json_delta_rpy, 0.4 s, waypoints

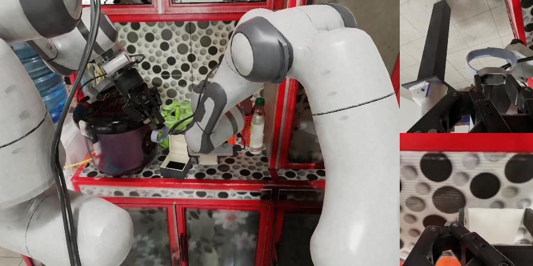R 576 33 24, 24 -1 -97, 0 100 -1, 73. L 431 172 276, -25 -54 -81, 91 -42 0, 35. Camera -317 -1 714, 84 6 -53, 5 -100 -3

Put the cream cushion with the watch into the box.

{"right": {"position": {"x": 5.8, "y": 1.3, "z": -6.4}, "rotation": {"roll": 0.9, "pitch": -0.9, "yaw": -0.1}}, "left": {"position": {"x": 0.0, "y": -0.2, "z": 0.0}, "grip": 0.00}}
